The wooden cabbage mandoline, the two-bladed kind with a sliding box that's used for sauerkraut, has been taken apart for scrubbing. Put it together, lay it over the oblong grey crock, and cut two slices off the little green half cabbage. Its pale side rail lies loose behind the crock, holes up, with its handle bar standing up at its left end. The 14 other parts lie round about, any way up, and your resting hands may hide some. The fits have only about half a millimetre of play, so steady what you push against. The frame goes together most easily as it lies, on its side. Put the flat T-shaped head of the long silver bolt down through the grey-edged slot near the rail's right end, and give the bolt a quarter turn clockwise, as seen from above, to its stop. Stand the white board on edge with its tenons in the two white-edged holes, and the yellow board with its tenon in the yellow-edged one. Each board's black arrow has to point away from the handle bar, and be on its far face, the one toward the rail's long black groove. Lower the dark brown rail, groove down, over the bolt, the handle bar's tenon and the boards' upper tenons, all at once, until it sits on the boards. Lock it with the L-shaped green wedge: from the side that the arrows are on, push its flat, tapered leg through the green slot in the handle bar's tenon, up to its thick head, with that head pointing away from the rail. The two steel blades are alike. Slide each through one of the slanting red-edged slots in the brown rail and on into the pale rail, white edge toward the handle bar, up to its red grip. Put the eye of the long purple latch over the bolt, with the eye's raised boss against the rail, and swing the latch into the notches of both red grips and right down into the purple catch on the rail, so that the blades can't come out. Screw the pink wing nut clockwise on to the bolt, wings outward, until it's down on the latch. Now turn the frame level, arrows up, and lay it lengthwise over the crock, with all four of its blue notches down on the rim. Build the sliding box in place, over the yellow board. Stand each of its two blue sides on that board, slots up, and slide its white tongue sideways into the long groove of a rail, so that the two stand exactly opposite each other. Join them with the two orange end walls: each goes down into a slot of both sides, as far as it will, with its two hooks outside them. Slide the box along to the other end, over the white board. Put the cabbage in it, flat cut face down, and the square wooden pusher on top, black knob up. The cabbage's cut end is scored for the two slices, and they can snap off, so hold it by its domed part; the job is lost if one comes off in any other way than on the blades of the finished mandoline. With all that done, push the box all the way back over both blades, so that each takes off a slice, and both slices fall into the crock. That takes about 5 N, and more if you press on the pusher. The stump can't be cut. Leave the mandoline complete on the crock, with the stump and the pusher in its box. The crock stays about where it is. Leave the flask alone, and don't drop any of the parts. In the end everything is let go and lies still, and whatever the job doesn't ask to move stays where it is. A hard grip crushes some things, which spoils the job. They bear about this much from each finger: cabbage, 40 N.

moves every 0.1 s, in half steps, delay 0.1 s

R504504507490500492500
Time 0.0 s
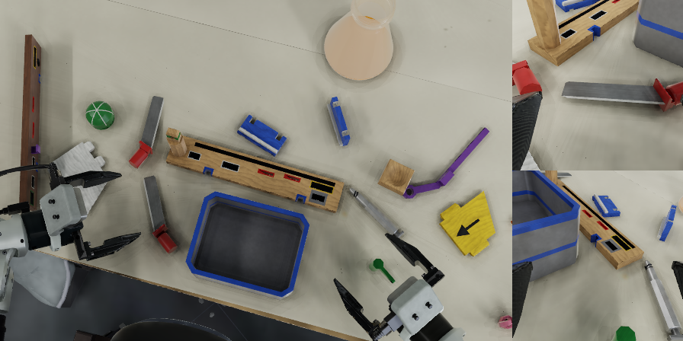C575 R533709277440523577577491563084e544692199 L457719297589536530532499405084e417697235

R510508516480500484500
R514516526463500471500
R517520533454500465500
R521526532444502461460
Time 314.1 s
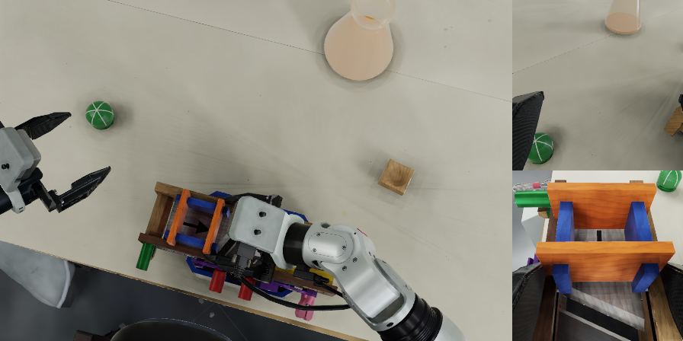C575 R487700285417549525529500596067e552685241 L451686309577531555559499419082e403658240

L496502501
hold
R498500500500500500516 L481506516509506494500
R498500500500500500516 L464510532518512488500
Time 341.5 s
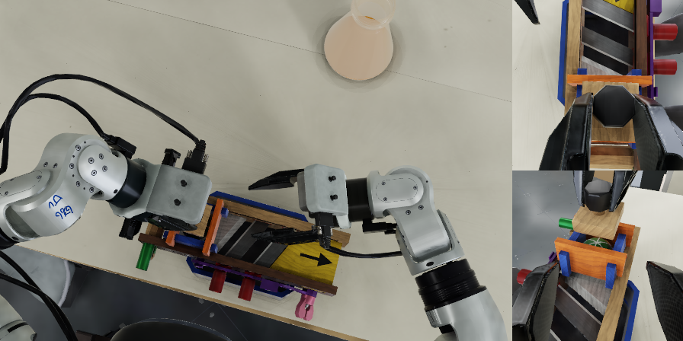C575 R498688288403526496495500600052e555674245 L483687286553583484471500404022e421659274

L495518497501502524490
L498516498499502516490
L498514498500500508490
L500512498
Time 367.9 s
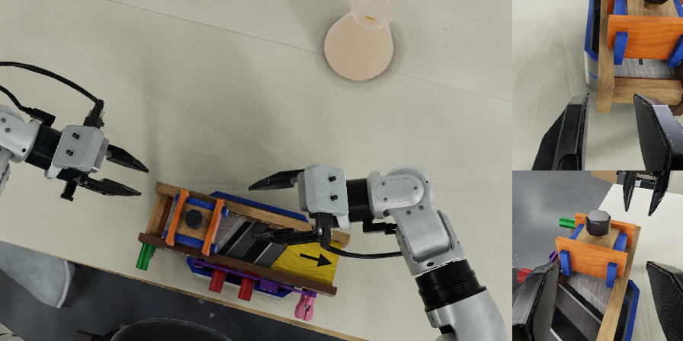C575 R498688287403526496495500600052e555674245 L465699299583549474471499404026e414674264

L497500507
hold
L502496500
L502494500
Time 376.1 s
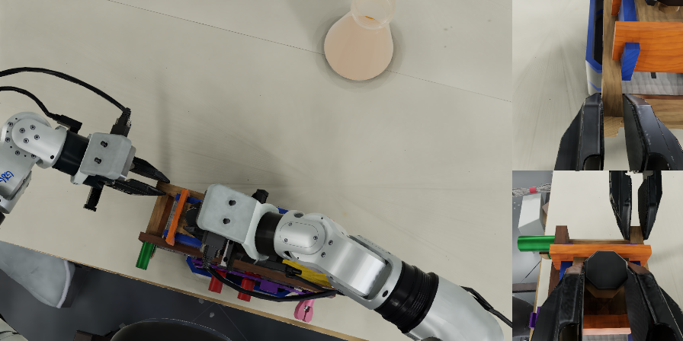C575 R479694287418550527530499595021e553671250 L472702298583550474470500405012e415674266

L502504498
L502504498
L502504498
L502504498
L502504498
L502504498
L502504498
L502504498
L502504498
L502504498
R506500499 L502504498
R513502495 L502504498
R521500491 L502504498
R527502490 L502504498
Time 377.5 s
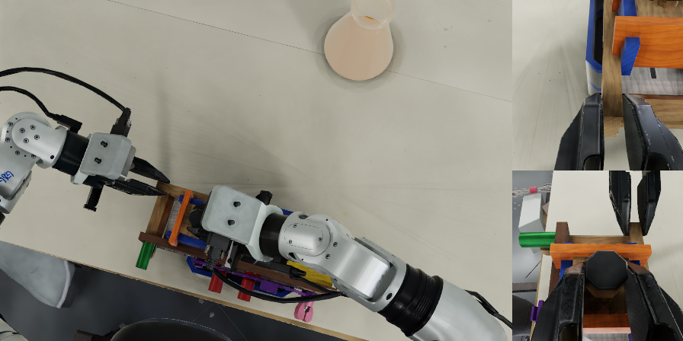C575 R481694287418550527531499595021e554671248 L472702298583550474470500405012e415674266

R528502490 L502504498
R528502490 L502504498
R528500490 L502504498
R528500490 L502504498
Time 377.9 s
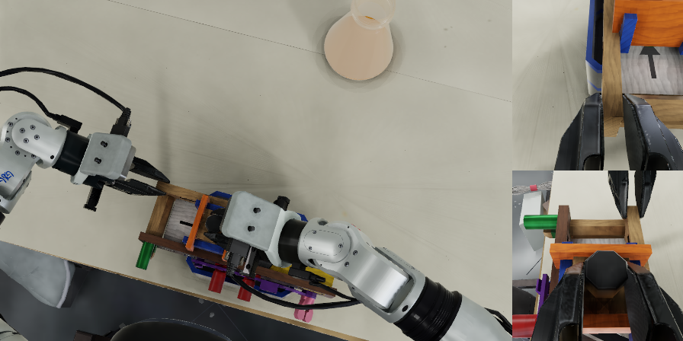C575 R486694285418550527531499595021e557669244 L472702298583550474470500405012e415674266

R528500490 L502504498
R528500490 L502504498
R528502490 L502504498
R529500492 L502504498
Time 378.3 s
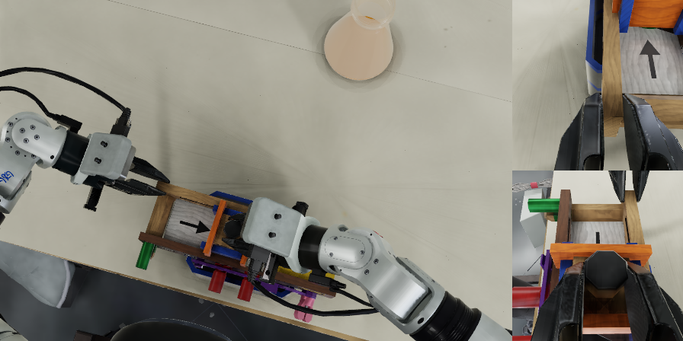C575 R492694283418550527531499595021e560667239 L472702298583550474470500405012e415674266

R528500490 L502504498
R528500490 L502504498
R529500492 L502504498
R529500492 L502504498
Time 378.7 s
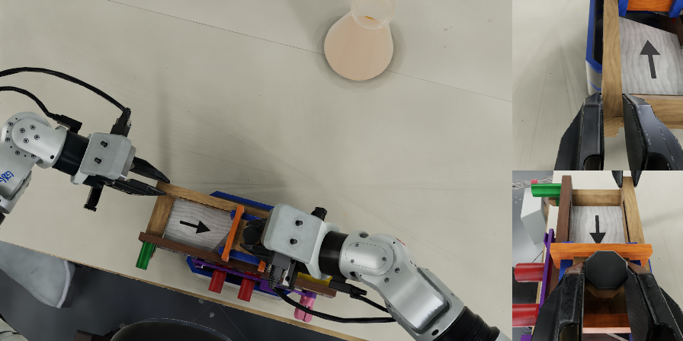C575 R497694282418550527531499595021e562665234 L472702298583550474470500405012e415674266

R529500492 L502504498
R531500491 L502504498
R533502491 L502504498
R531500491 L502504498
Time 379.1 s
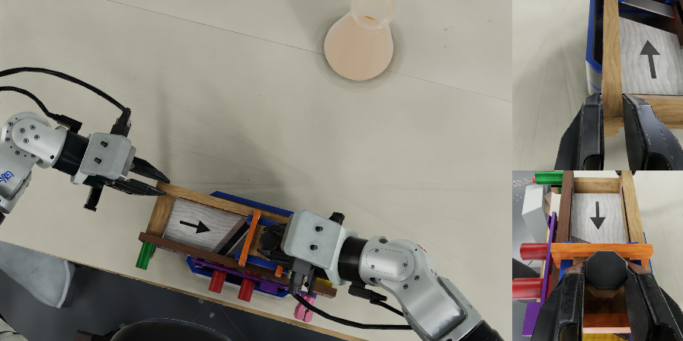C575 R502694280418550527531499595021e563663230 L472702298583550474470500405012e415674266

R529500492 L502504498
R529500492 L502504498
R531500491 L502504498
R531500491 L502504498
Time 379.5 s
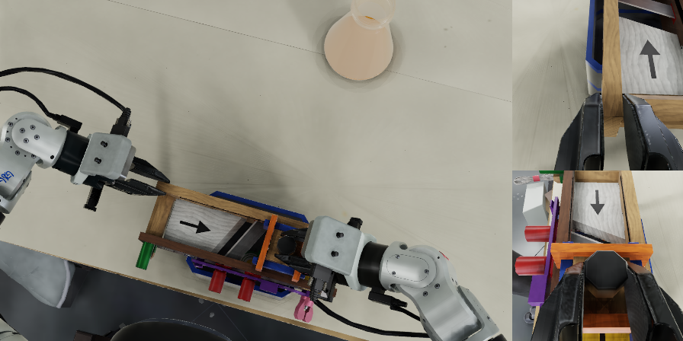C575 R507694278418550527530499595021e563660226 L472702298583550474470500405012e415674266

R522500495 L502504498
R520500496 L502504498
R518500496 L502504498
R516502497 L502504498
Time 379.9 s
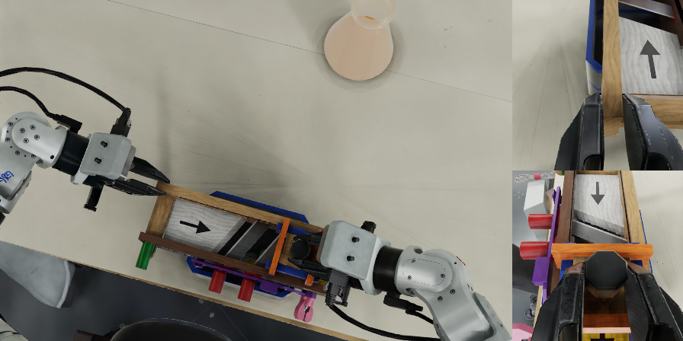C575 R511694277418550527530499595021e563658224 L472702298583550474470500405012e415674266

R514502497 L502504498
R518502496 L502504498
R520502496 L502504498
R520502496 L502504498
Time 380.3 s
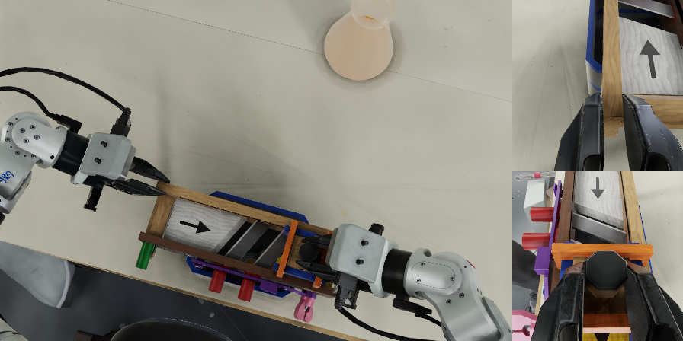C575 R513694277417550526530498595021e563657222 L472702298583550474470500405012e415674266

R514502497 L502504498
R510502500 L502504498
R510502500 L500504498
R510502500 L500504498
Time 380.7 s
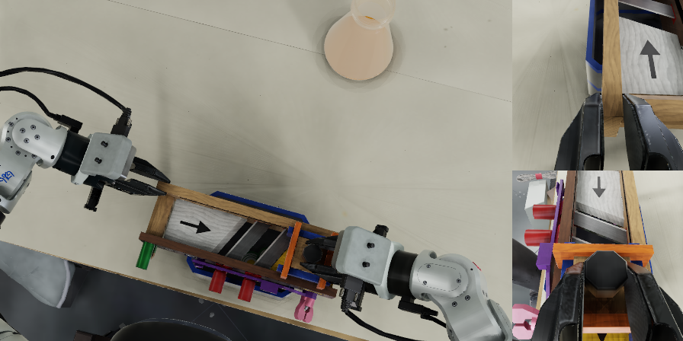C575 R514693276417549526529498596021e563657222 L472702298583550474470501405012e415674266

R508504500 L500504498
R509504502 L500504498
R509504502 L500504498
R508504500 L500504498
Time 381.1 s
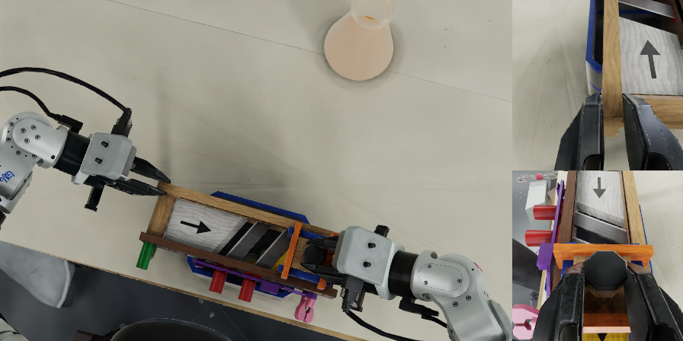C575 R514693276417549526529498596021e563657222 L472702298583549474470501405012e415674266

R506504501 L500504498
R507504503 L498504498
R507504503 L498504498
R506504501 L498504498
R506504501 L498504498
R506504501 L498504498
R506504501 L498504498
R507504503 L498504498
R506504501 L498504498
R506504501498502498514 L498504498498500500515
R504504501498502498512 L498504498498500500515
R498492502498502498509 L488496503498498500511
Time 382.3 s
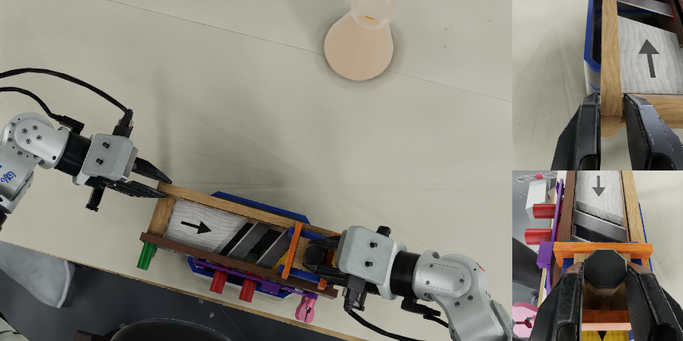C575 R515694276417550527530499595027e563656222 L472703297583549473469499405019e415674266

R485478499 L479484509
R480460502 L466474513
R476450503 L459466517
R473452506515492505500 L468442523509502492500
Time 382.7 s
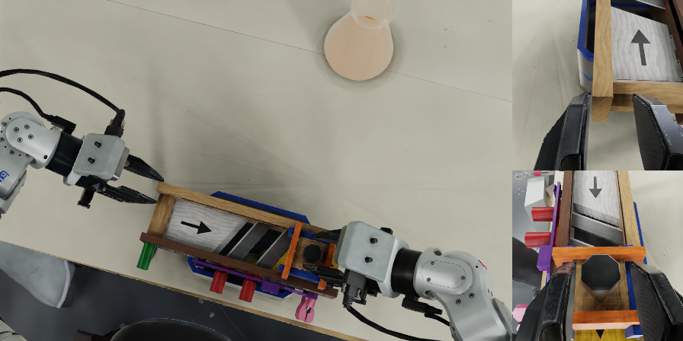C575 R515690277418551527531500595032e563655222 L468703297582550472469497405025e415673265

R471462508530488506500 L483422526514506487500
R478456511547482520500 L494386530519504473500
R481448508556476533500 L497362531518502461500
R506446501547480555500 L496352529513490446500
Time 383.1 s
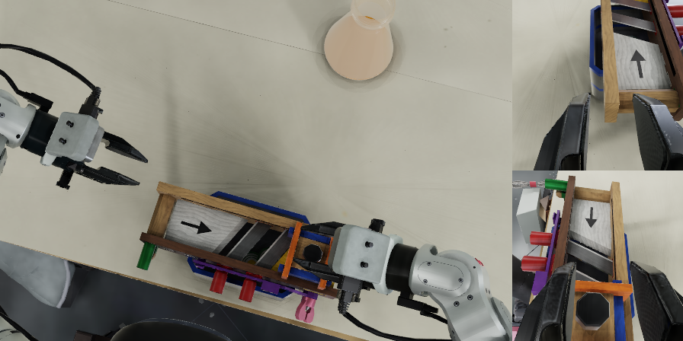C575 R512684278414541529525486596032e563655221 L466689301585544472466505406025e415670267

R527452494531486569500 L494354528504478436500
R553462491506500576500 L476390520493462440500
R565470488490508576500 L458416515489450449500
R574482490474518569500 L446458508487440470500e448444413
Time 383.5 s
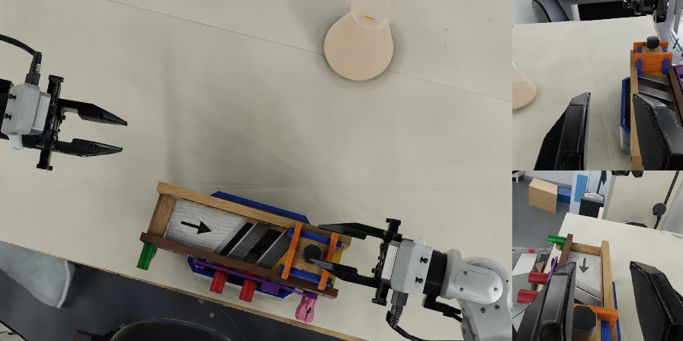C575 R517678277404502528528485595032e563664220 L462671306598515488486511402025e413667264

R576488492465524565500 L444480506490436482500e463404416
R577496496454530553500 L454504506493436497500
R580500499448532544500e498484462 L468514511497436505500
R579506507444538526500e497464466 L476530522501436514500
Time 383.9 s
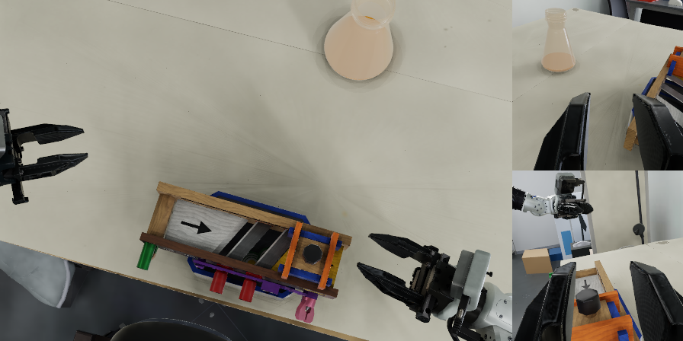C575 R531679275414480547543521588032e563664215 L453674305596515523524499403025e407651251

R577510514444540514500 L472570520488436519500
R566510529454542487500 L483582514483452524500
R557514537465542469500 L499556513489468523500
R538510545485534448500 L502528510497482515500e494502491
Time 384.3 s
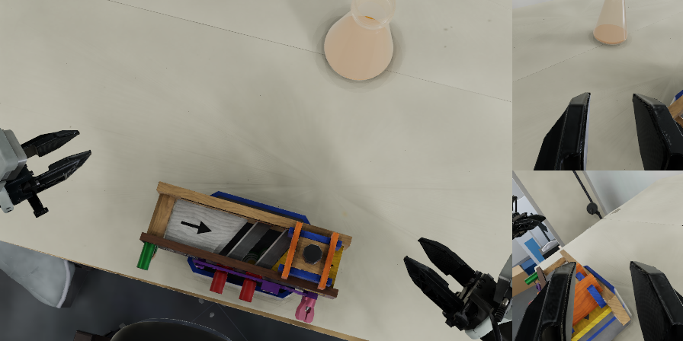C575 R545684276431501572563549560032e562656211 L450684308581527552555498416025e412641251

R524500552503528438500 L501510506500492508500e491506488
R507492552518516433500e498504482 L496506501
R500492547524510431500 L489516498495498505500
R500502531517506445500 L494504501
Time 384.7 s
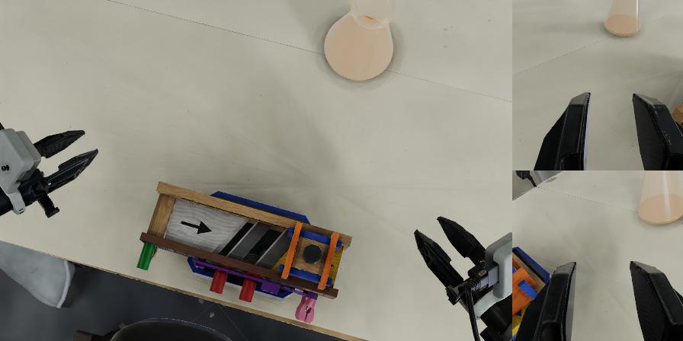C575 R550687284449526582586523546032e561650210 L451686309577531556559499419025e411642250

R500504520513504458500 L495500503
R499498513509502477500 L495498503
R499498504506500490500 L497498503
hold
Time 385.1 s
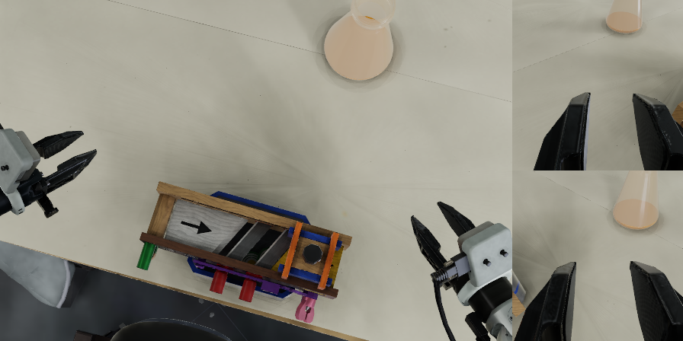C575 R550688288457532584589501545032e561650210 L450687309577531556559499419025e411642250

hold
hold
hold
hold
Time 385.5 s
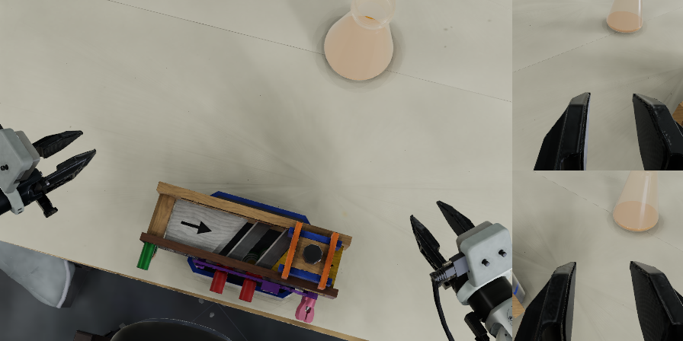C575 R549687288457531584589500546032e561650210 L450687309577532556559499419025e411642250

hold
hold
hold
hold
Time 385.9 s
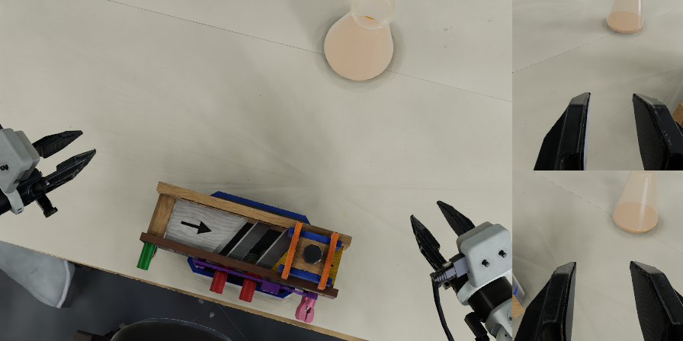C575 R549687288457531585589499546032e561650210 L450687309577532556559499419025e411642250

hold
hold
hold
hold
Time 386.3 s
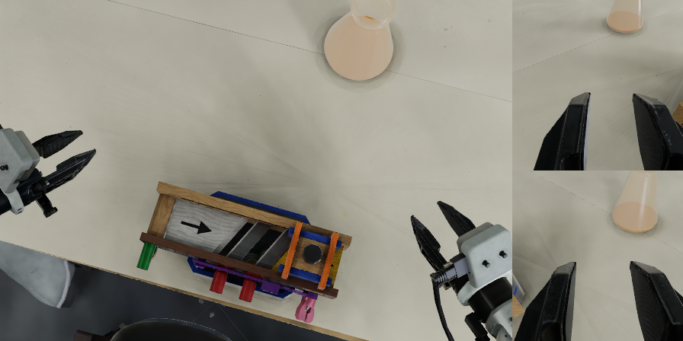C575 R549687288457531585589499546032e561650210 L450687309577532556559499419025e411642250

hold
hold
hold
hold
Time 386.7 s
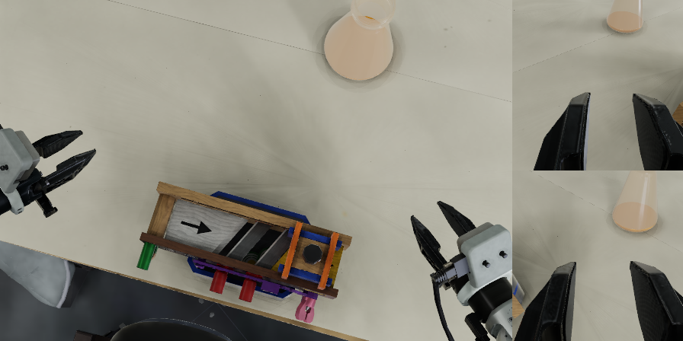C575 R549687288457531585589499546032e561650210 L450687309577532556559499419025e411642250

done
